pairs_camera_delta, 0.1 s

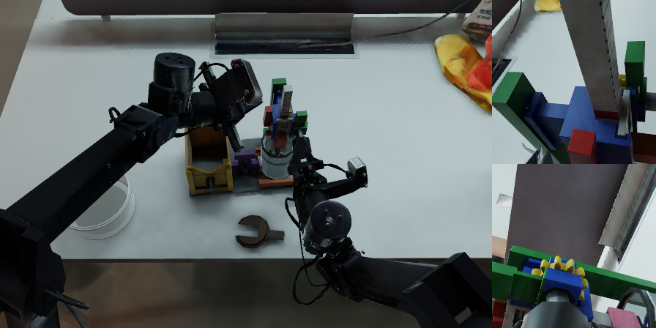R 103 -29 808, -10 -87 48, 23 45 86, 32. L 17 -112 797, 80 -18 57, 36 90 -23, 0. Camera 852, 0 -51 -86

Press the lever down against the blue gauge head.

R: position x=+0 y=+0 z=+0 rotation rx=+0.1 ry=+0.0 rz=-0.1 grip=-32 | L: position x=+0 y=-7 z=+15 rotation rx=-0.3 ry=-2.6 rz=-1.3
